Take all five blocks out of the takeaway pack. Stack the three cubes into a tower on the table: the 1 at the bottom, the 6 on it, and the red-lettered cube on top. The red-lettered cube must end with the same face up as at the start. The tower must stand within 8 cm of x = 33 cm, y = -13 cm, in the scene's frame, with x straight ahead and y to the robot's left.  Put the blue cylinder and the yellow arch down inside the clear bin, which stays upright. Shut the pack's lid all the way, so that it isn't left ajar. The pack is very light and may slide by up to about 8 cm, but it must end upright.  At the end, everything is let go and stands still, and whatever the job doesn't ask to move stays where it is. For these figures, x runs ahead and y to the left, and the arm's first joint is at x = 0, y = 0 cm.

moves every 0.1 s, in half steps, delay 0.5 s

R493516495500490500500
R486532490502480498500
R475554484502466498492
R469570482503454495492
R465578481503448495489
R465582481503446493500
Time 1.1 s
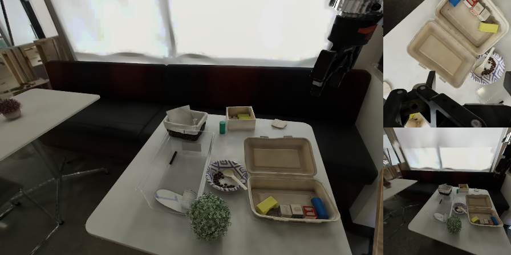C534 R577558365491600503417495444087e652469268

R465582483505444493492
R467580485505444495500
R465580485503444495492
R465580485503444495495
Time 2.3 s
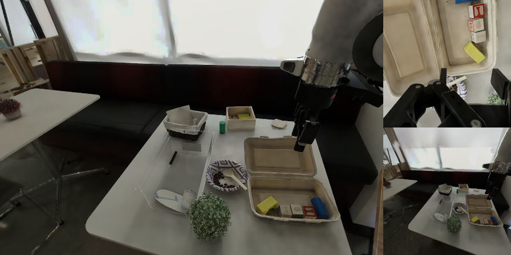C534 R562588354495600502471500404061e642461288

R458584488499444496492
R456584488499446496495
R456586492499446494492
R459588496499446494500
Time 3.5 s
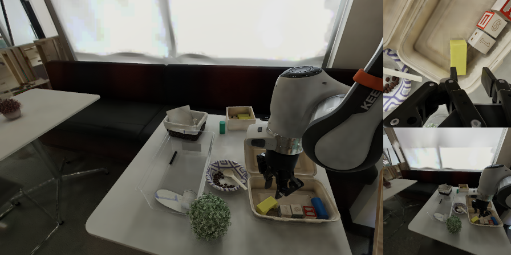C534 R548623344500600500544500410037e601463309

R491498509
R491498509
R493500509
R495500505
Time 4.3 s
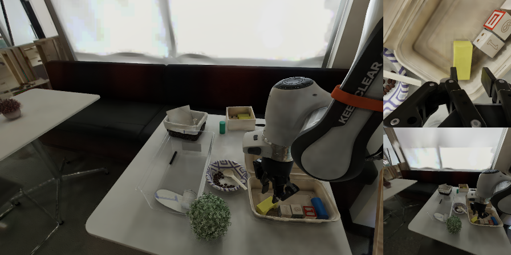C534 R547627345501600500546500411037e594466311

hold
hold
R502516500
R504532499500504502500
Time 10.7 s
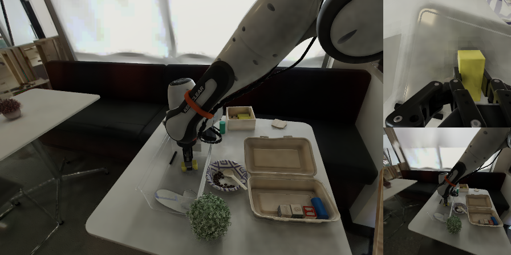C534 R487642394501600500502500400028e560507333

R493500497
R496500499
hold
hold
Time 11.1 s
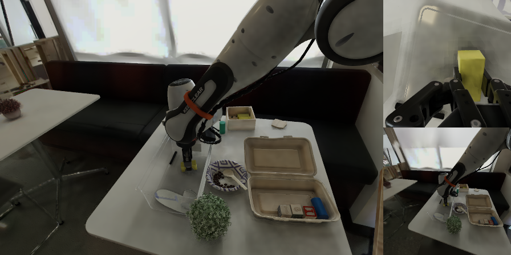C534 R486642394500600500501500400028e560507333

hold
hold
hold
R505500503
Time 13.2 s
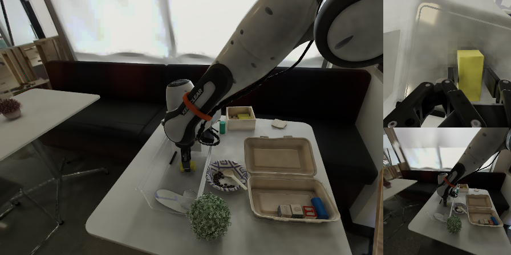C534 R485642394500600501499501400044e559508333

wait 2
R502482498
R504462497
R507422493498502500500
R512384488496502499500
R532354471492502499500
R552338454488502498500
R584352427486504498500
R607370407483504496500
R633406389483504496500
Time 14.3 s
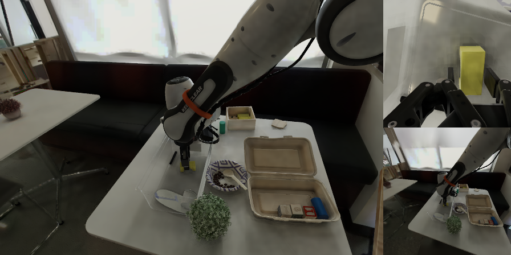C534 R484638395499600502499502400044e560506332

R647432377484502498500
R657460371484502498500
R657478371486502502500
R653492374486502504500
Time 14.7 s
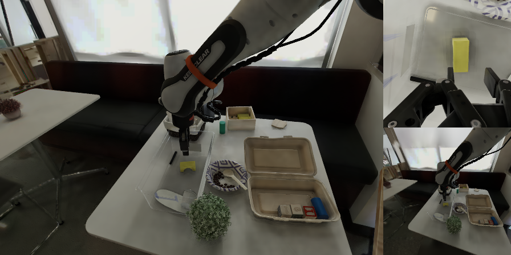C534 R487618393499600499497499400044e567493329

R651500376487502506500
R648508381485502508500
R647512387485500508500
R646516395487500508500
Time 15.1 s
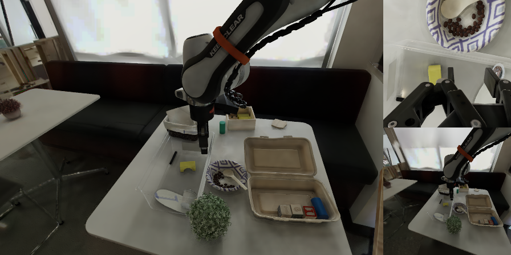C534 R505610380501600493495493400044e579478323

R645520399487500508500
R641522404487500510500
R638524408489500510500
R625524418491500509500
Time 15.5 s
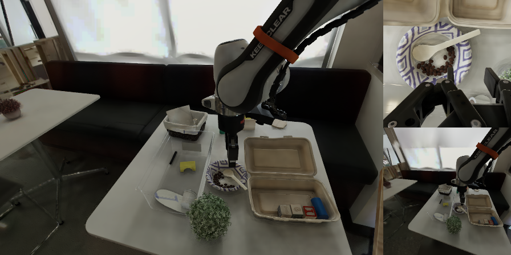C534 R525613366502599488491488401044e590469318

R614522426491498509500
R592518440493498509500
R578514452495498507500
R550520466497498507500
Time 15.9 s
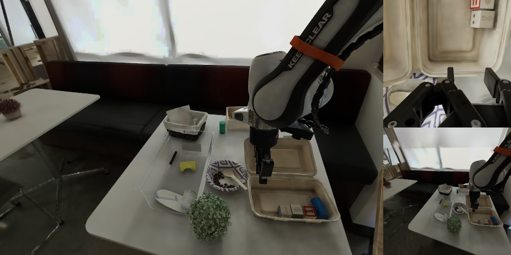C534 R546619353502598482489482402044e598465314

R529526477497498509500
R514526486499498508500
R511528492499496504500
R509520495
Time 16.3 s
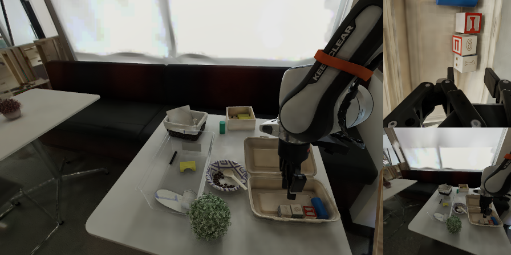C534 R562625344501597477488478403044e602464313

R506514497
R502506498
hold
R500502500499498506500
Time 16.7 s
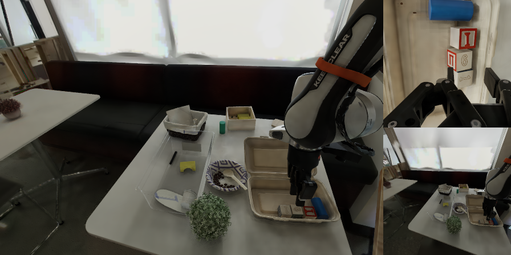C534 R566629341499597476488477404044e600464314

R500502500499498506500
hold
hold
hold
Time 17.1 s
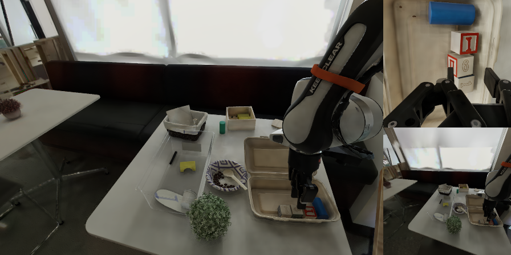C534 R567630340500597476488476404044e598465315

hold
hold
hold
hold
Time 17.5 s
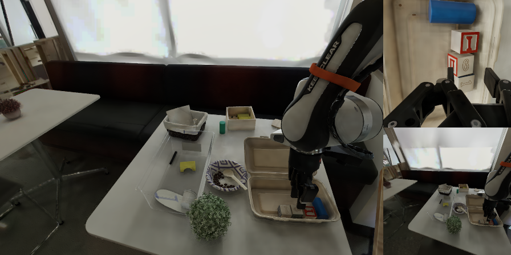C534 R567630340498597476489476404044e598465315

hold
R502512498
R501526496
R501540496
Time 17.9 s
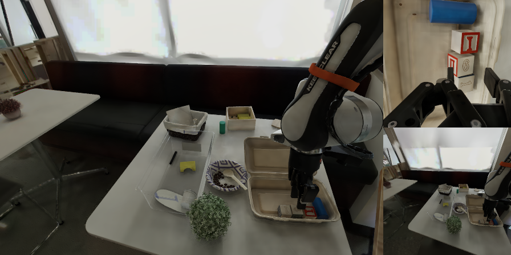C534 R567631340498597476490476404044e598465316

R502550498
R498546502
R497542505
R495534507
R493528509
R494522513
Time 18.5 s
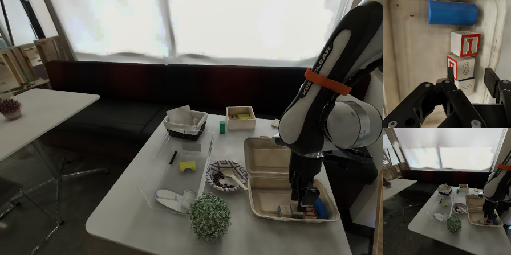C534 R567634339497597476490476403044e595467318

R494516517
R498510529
R497506537
R500502542
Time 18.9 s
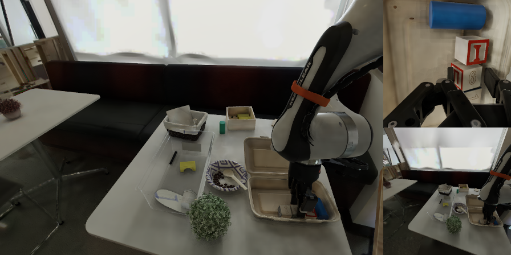C534 R568639339498597476490476403044e590471321

R502500542
R504500530
R502500516
R501500506
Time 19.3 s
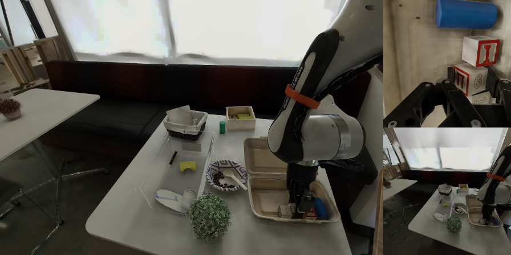C534 R567641341498597476490476404044e588473324

hold
hold
hold
hold
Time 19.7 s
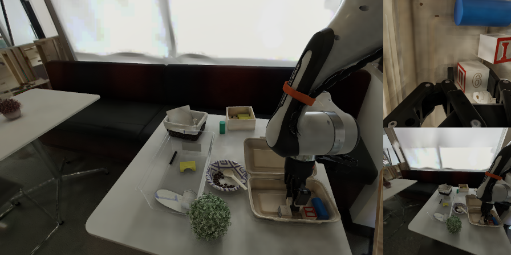C534 R567641346497597478489477403044e588473325

hold
hold
hold
hold
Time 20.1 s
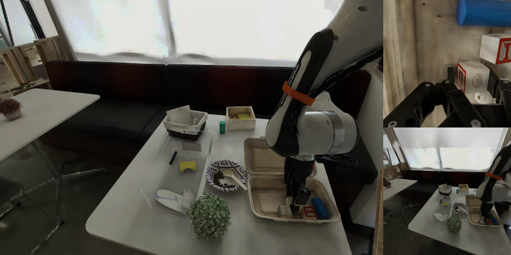C534 R567642346497597477490477403044e588473326

hold
R499484496
R501466494
R501450492
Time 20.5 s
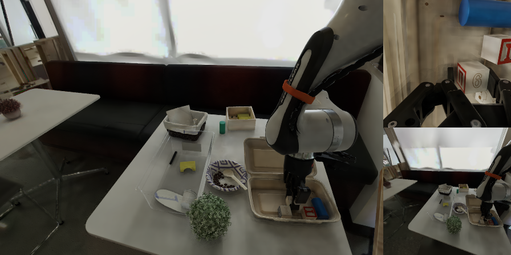C534 R568641347498597476491476403044e588473326

R502434490
R512434486504500499506
R522438483507500495506
R545442477512502486517
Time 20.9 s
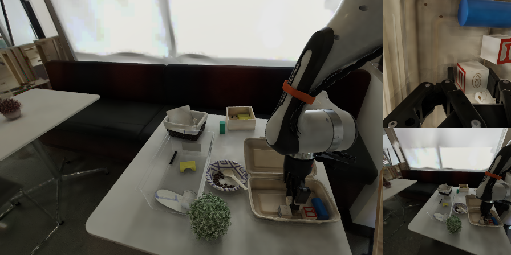C534 R568641347499597475490475404044e589473325

R563442472515504480512
R570442471517504477519
R568442469517504479512
R554450470514504486513
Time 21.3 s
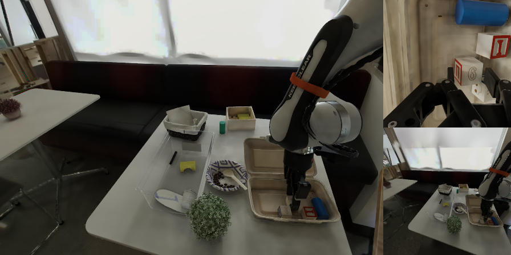C534 R568636348500597476490476403046e592470322

R540458472513506490506
R523482476508504497500
R511504480
R504516485
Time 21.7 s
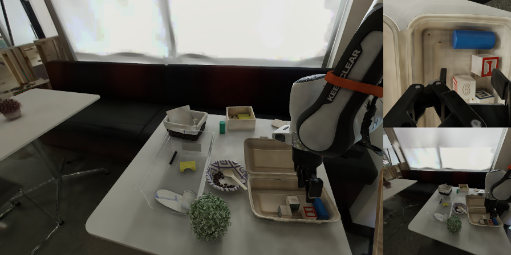C534 R577630347514598483488485402064e600465316

R500522490
R497520494
R495516495
R491510493
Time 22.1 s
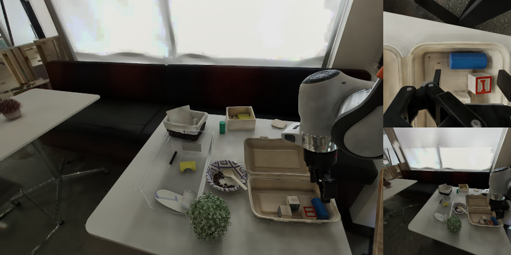C534 R584626344521597489485492401074e608462313

R489506494
R487502494
R487502496501500506500
R491502493
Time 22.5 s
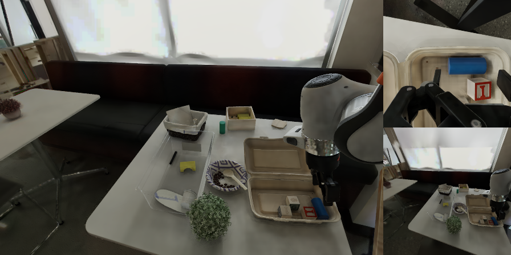C534 R585628344522597489485492401074e606463314

R495502495
R499502496
hold
hold
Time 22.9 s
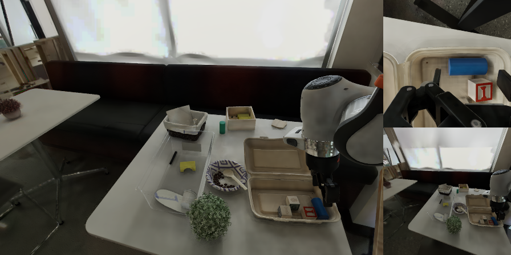C534 R585629344522597489484493402074e605463314

hold
hold
hold
R504514497
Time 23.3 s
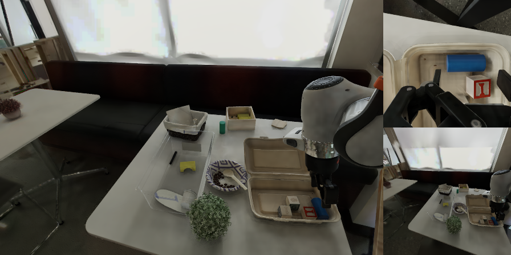C534 R584629343520597489485493401074e605463314

R506528497500504500500
R507544495
R512554496
R512558498
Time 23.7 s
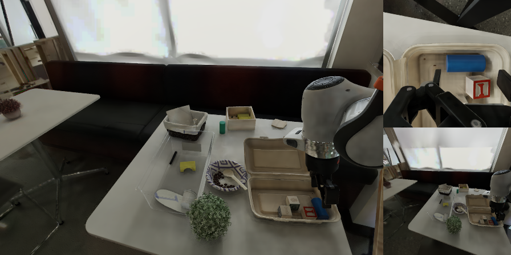C534 R584629343520597489485492401074e604463314

R510558502
R507548507
R501540510
R498526510
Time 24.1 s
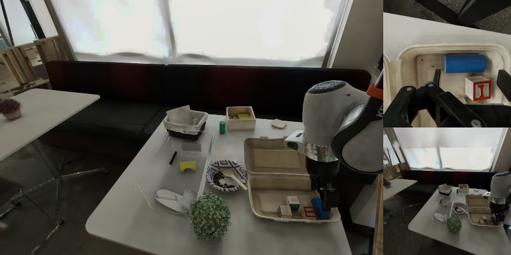C534 R584633342519598489484492402074e600465316

R495516509
R495508507
R495504507
R497502507
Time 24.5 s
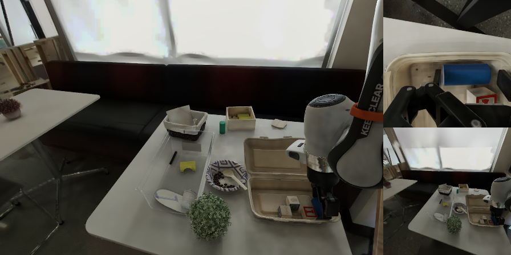C534 R586640341519598490484493402074e592470321

R499502504
hold
hold
hold
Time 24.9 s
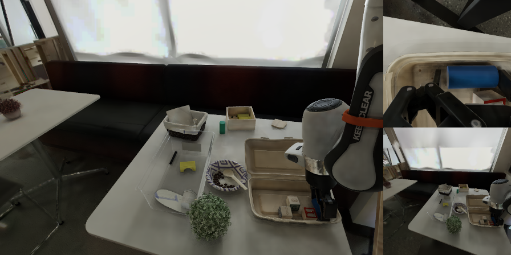C534 R586642341520597489484493402074e589472324

hold
hold
R500498498500500500460
R500498498500500500460
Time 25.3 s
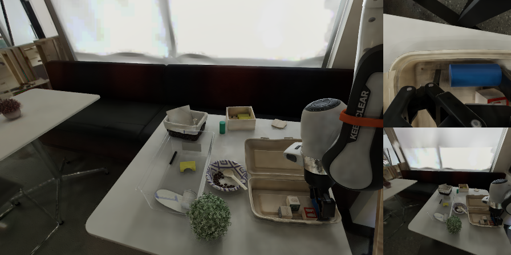C534 R586642342520597489484492402074e589472324

R500498500500500500460
R500498500500500500460
R500498498500500500460
R500498498500500500460
hold
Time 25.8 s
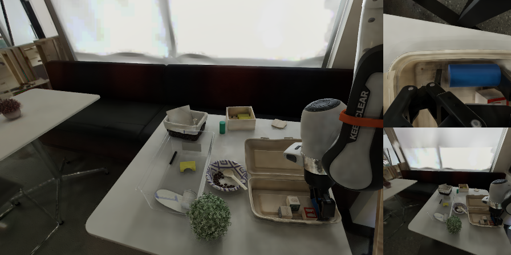C534 R586642342520597489484492402067e589472324

hold
hold
hold
R500480500
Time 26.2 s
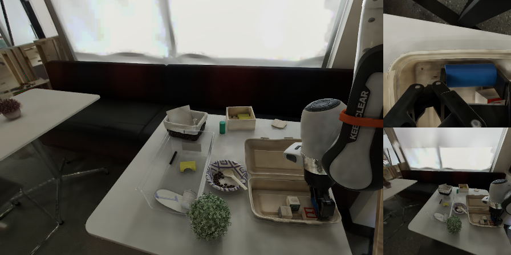C534 R586642342520597489484492402061e589472324

R498462500
R496438503
R496418503
R480412503
R466416501503504504490
R432414508503506506490
R410414518503506506490
R389412531503506506490
R376412539503506506490
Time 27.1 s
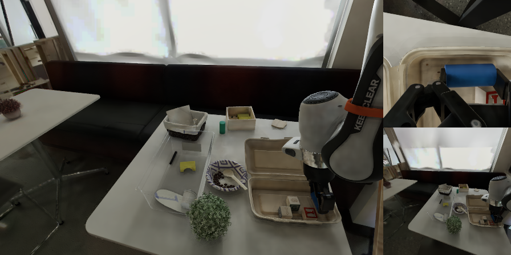C534 R585635344521597489485492401061e596467318

R369418540503506506490
R364424539501508506490
R362432539501508504490
R362438539501508504490
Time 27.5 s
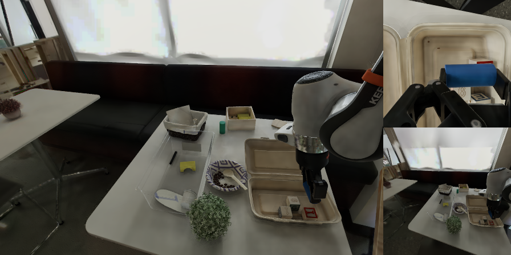C534 R575625345518598489485492402061e605463312

R359448544500508502490
R357460546500508500490
R354474550500508500490
R350484551500508500490
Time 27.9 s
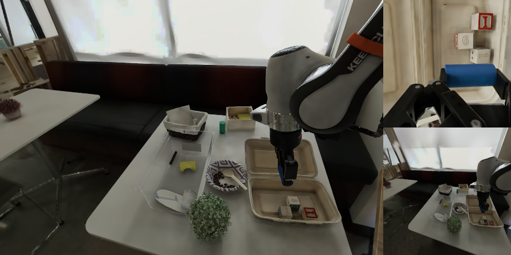C534 R556613352513599491485493401061e608461309

R346498554500508500490
R345506556500508498490
R345526556500508498490
R343540558500508500490
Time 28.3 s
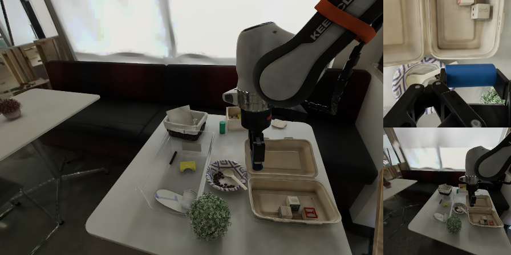C534 R536602358508599491484492402061e604462310

R351570557500508500490
R361592555500508500490
R382620550500510500490
R398640548500510502490
